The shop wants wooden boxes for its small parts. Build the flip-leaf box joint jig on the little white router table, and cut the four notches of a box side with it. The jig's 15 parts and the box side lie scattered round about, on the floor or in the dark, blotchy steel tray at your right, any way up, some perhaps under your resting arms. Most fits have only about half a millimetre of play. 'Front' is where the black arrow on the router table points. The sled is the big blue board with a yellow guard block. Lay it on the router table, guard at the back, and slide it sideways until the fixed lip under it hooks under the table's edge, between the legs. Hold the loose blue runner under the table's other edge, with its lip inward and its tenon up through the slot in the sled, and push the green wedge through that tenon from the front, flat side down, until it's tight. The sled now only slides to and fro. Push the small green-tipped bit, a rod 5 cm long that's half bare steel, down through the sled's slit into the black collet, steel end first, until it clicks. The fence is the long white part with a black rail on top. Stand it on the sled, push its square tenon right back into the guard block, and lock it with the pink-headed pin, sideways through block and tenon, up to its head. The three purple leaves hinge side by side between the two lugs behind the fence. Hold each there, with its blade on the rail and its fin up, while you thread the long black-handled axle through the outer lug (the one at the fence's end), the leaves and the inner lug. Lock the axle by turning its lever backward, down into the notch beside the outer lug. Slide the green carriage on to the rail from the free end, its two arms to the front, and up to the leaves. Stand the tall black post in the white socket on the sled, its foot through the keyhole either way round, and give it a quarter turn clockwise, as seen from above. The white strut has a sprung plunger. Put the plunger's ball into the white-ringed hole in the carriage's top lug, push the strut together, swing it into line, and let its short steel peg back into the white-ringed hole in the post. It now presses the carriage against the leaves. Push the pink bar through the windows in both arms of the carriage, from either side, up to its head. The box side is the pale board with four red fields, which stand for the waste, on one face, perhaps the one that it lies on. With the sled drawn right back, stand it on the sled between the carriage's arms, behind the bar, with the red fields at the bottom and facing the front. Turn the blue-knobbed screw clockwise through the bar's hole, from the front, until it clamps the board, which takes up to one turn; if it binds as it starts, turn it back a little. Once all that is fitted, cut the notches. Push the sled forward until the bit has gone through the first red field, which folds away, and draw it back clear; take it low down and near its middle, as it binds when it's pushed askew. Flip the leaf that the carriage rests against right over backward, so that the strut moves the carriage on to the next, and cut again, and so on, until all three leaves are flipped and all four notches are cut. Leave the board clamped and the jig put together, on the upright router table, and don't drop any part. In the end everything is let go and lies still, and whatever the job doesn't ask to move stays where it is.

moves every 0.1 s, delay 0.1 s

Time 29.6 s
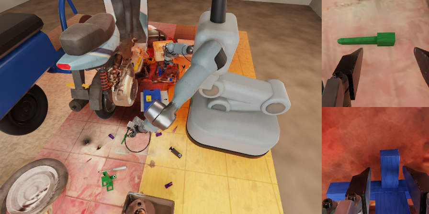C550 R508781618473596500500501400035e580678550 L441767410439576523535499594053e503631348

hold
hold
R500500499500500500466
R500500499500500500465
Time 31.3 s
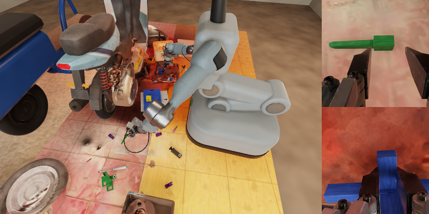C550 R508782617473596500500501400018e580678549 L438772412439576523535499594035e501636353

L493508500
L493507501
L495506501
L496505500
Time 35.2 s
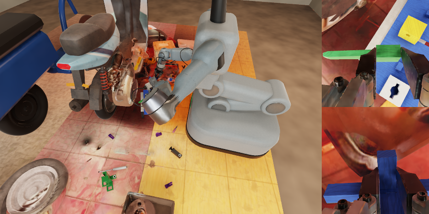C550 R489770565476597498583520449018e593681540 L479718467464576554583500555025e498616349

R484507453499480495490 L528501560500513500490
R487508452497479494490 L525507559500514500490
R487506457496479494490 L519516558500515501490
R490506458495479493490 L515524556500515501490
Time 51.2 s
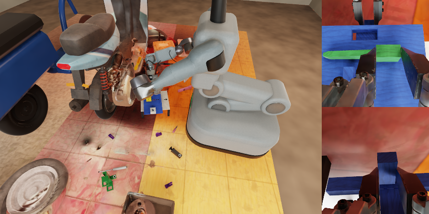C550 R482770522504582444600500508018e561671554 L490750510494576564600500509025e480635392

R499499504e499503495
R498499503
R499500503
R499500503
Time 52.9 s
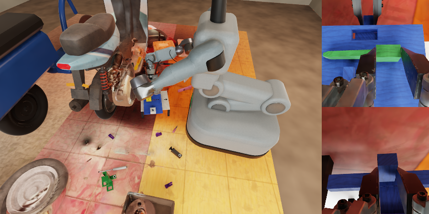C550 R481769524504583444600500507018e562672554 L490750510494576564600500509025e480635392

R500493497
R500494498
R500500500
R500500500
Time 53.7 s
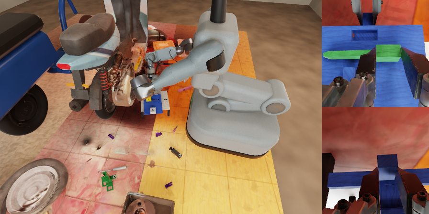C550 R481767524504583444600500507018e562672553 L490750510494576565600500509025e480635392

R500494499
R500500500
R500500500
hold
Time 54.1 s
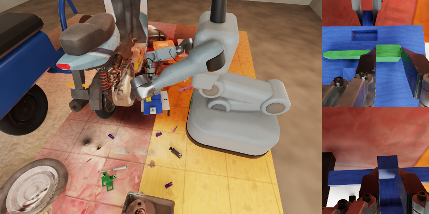C550 R481767525504583444600500507018e562672554 L490750511494576565600500509025e480635392

hold
hold
R500501498503500500490
R500502496505500500490
R500503495506500501490
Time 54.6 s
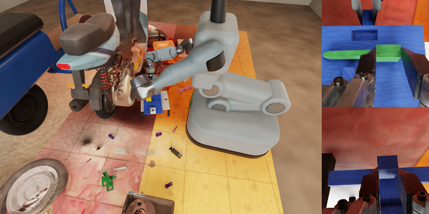C550 R481767525504585447600500507018e563672554 L490750510494576564600500509025e480635392

R501504493505500501490
R503504492505499500490
R503504491505499500490
R503504490504499500490
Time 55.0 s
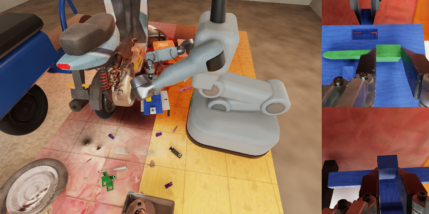C550 R480768526502589455600500506018e565673554 L490750510494576564600500509025e480635392

R504504489504499500490
R500500500500500500490
R500500500500500500490
hold
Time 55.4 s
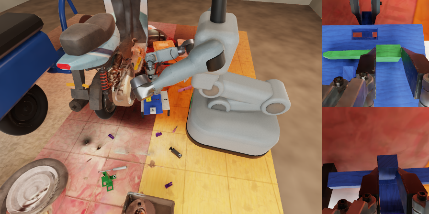C550 R480768526502591458600500505018e565673553 L490750510494576564600500509025e480635392

R501501496
R502501496
R502502496
R502501497
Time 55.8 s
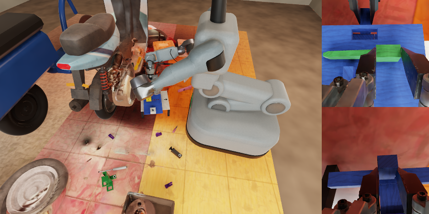C550 R480768526502591458600500505018e565673554 L490750510494576564600500509025e480635392

R501501498
hold
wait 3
R501503501504499500506
R502505502508499500500
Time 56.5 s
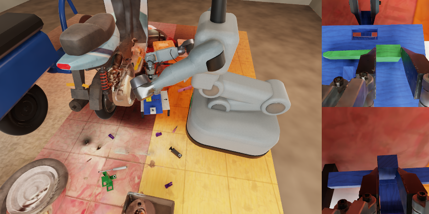C550 R480769526503592460600500506018e566673554 L490750510494576564600500509025e480635392

R501504499507498501500
R501504498507498501500e500496507
R502505500508498500500e498494509
R501504502508498500500
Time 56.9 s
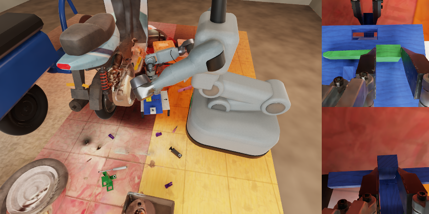C550 R481772526503596471600499508018e566673554 L490750510494576564600500509025e480635392

R499504500504499501500
R499505498
R500506498
R502507499e496496505
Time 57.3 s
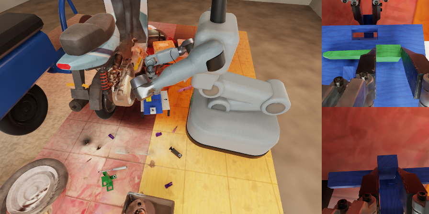C550 R481773526502597475600500508018e565672555 L490750510494576564600500509025e480635392

R502507500e496495506
R501506503
R500506501
R500506499
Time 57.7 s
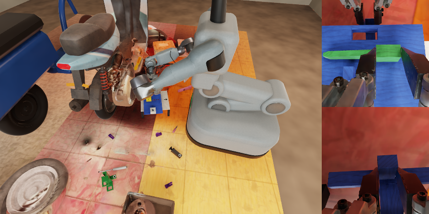C550 R481776526502597475600500508018e564671556 L490750510494576564600500509025e480635392

R500506499
R500506500
R500500500
R500500500
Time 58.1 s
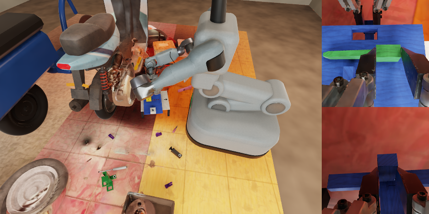C550 R481777526502597475600500508018e563672555 L490750510494576564600500509025e480635392

hold
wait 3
R499502501500500501508
R499503502
R501504503
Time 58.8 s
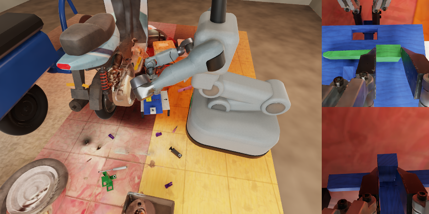C550 R480777526501597475600501508018e563672555 L490750510494576564600500509025e480635392

R502505503
R502506503
R501506502
R501505502
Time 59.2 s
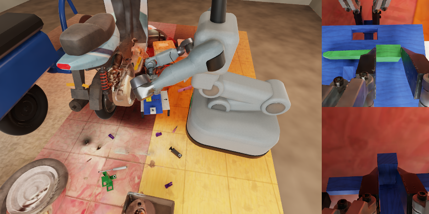C550 R480779527501597475600501508018e563672555 L490750510494576564600500509025e480635392

R501505502
R502505502
R502505501
R501504501e497497503
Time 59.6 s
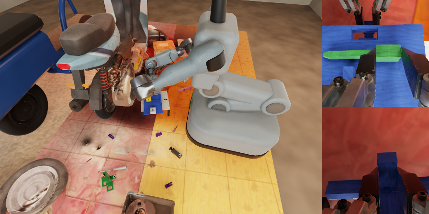C550 R480781528501597475600501508018e562672555 L490750510494576564600500509025e480635392

R501504501e496497503
R501504503
R501504503
R501503502
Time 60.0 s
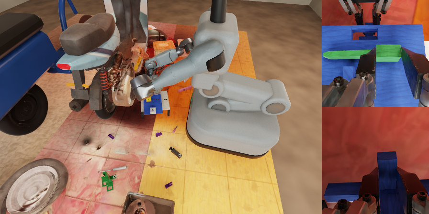C550 R480782527502597475600501508018e562671555 L490750510494576564600500509025e480635392

R501503501
R501502501
hold
hold
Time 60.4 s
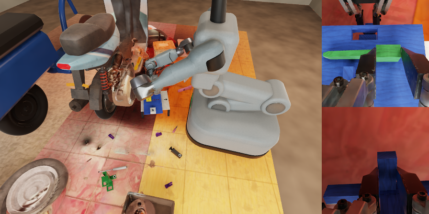C550 R480783528501597475600501508018e561671555 L490750510494576564600500509025e480635392

hold
R501500501500500500490
R500499500
R499498500
R499497500
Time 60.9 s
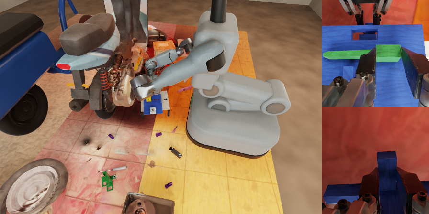C550 R480783528502597475600501508018e562671555 L490750510494576564600500509025e480635392

R499494497
R499490495
R500489494
R500489494
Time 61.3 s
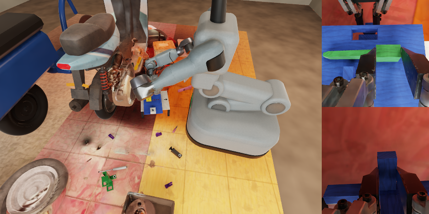C550 R481780526502597475600500509018e562671555 L490750510494576564600500509025e480635392

R499489494
R499489493499501501490
R499490495
R499492497
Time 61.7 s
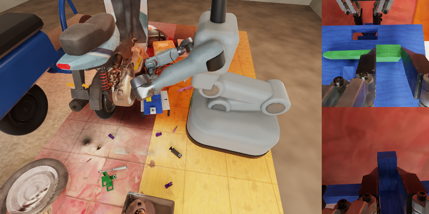C550 R481777524501597475600501508018e564671556 L490750510494576564600500509025e480635392

R498493498
R499493499
R499493499e500496507
R499493498e500495507
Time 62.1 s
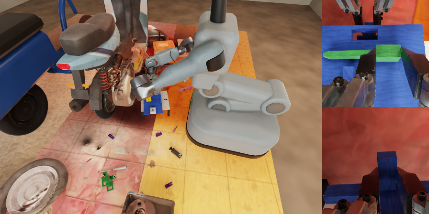C550 R481775524501597474600501508018e564670557 L490750510494576564600500509025e480635392

R498495499
R498497499
R499498499
R499498499
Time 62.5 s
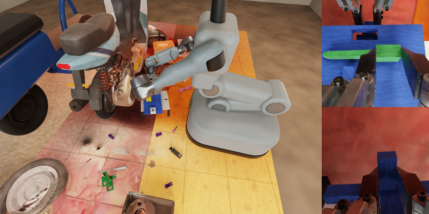C550 R481773524501597474600501508018e564669559 L490750510494576564600500509025e480635392

R499498499
R499498500
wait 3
R499500499
hold
R499499499
R500498499
R500497499
R500496499
R500497500
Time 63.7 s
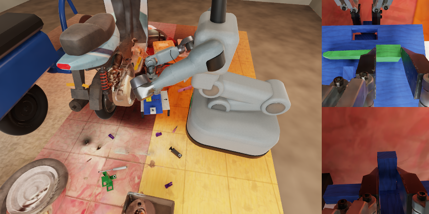C550 R481772523501597474600501508018e564669559 L490750510494576564600500509025e480635392

R500497500
R500497501
R499497500
R499498500
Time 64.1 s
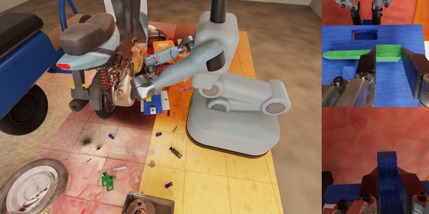C550 R481771523501597474600501508018e565669559 L490750510494576564600500509025e480635392

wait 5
R500499500
R500498500
R500498500
R501498500
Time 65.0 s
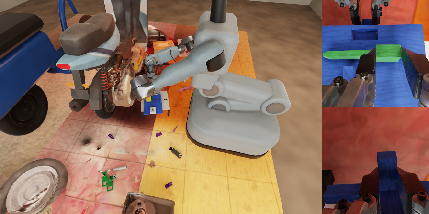C550 R481770523501597474600501508018e565669560 L490750510494576564600500509025e480635392

R501498501
R501498501
R501496501
R500495501
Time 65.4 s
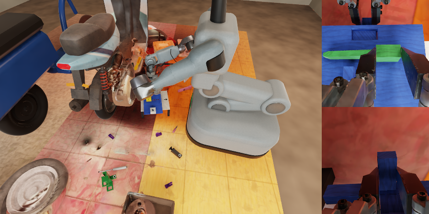C550 R481769523501597474600501508018e565669560 L490750510494576564600500509025e480635392

R500494500
R500494500
R500494501
R500494501
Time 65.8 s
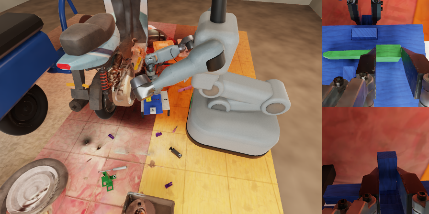C550 R481767523501597474600501508018e565668561 L490750510494576564600500509025e480635392

R500494500
R500494500
R500493501
R500493501e498495506
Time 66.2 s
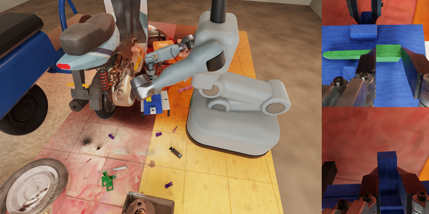C550 R481764523501597474600501508018e566667562 L490750510494576564600500509025e480635392

R499495501e498495505
R500498501
R500498501
R500498501
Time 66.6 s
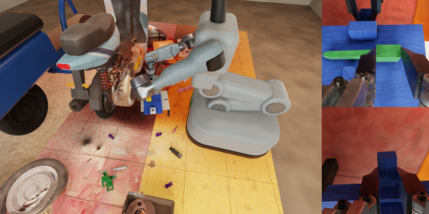C550 R481763523501597474600501508018e565667563 L490750510494576564600500509025e480635392

R500498501
R500498501
R500498501
R500500500
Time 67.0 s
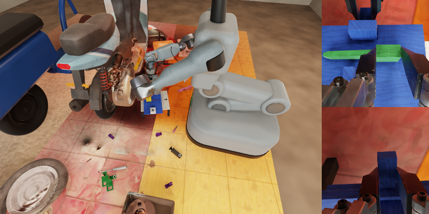C550 R481762523501597474600501508018e566666563 L490750510494576564600500509025e481636392

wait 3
L510498501503500500490
L520496501505500500490
L529499500503500499490
L530500502
L529499505
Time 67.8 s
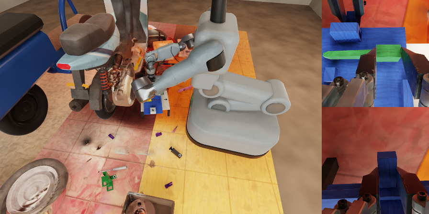C550 R481762523501597474600501508018e566666563 L498749511493573568600500510025e482638391

L527499505
L520500503
L512501506
L507501509
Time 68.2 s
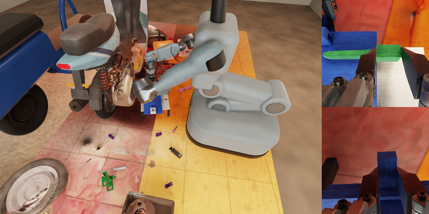C550 R481762523501597474600501508018e566666563 L506748513494573568600500509025e483640393

L504500510
L502500508
L501501505
L500502505
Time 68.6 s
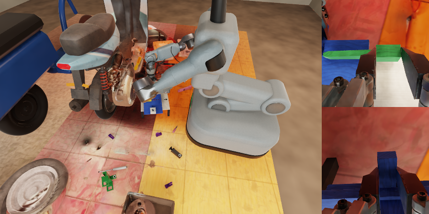C550 R481762523501597474600501508018e566666563 L507748516494573568600500509025e483642396

L498502505
L498501506
L498502506
L500502504
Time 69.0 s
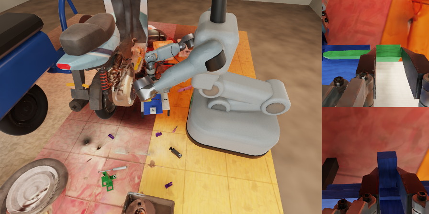C550 R481762523501597474600501508018e566666563 L506749519494573568600500509025e483642397

hold
hold
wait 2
L498500500
L496500500
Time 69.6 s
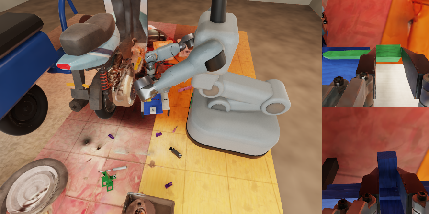C550 R481762523501597474600501508018e566666563 L507749519494573568600500509025e483643398

L495499500
L494499500
L494499500
L494500499
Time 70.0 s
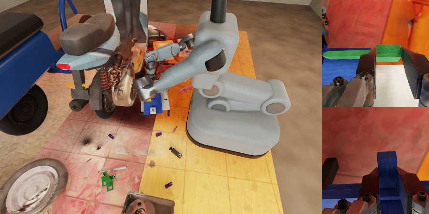C550 R481762523501597474600501508018e566666563 L506749519495573568600499509025e483642398

L494500499
L494500499
L494499499
L493499499
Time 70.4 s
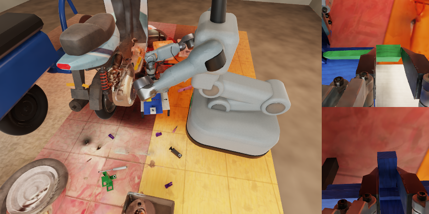C550 R481762523501597474600501508018e566666563 L505750519495573568600499509025e483642398

L493499499
L493499500
L494499500
L495499500e502502496
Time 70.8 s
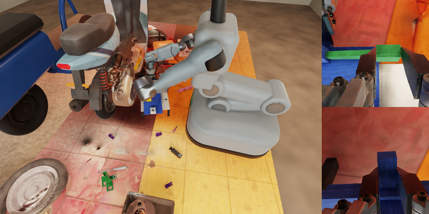C550 R481762523501597474600501508018e566666563 L504750519495573568600499508025e483642397

L500500500
L500500500500500500490
hold
hold
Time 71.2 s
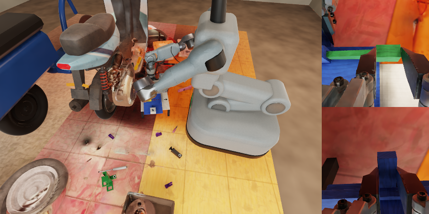C550 R481762523501597474600501508018e566666563 L503750519495573568600499508025e483642397

hold
hold
L496500500
L492500499
L489500498
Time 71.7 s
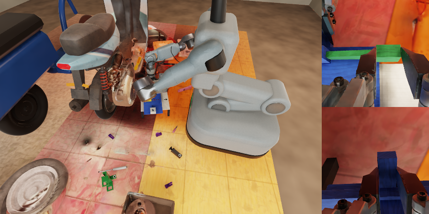C550 R481762523501597474600501508018e566666563 L504750519496573568600498508025e483642397

L486499498500498502490
L482499498500497502490
L486499498
L488500498501500500490
